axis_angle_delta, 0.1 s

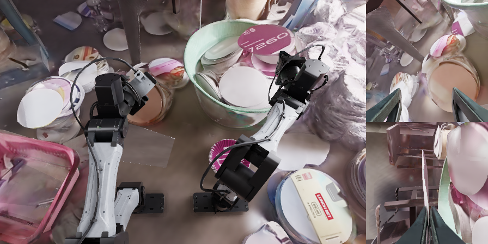R 401 -355 356, 100 -3 -9, -9 -6 -99, 5. L 302 133 331, 90 -12 -42, -38 -69 -62, 58. Camera -157 -16 884, 50 -1 -86, -2 -100 0

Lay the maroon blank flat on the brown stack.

right position: -1.6 5.3 0.1; rotation: 0.28 -0.17 0.94 6.9; gripper: 0.1
left position: -0.2 -1.6 0.4; rotation: 0.43 -0.53 -0.73 10.2; gripper: 5.2
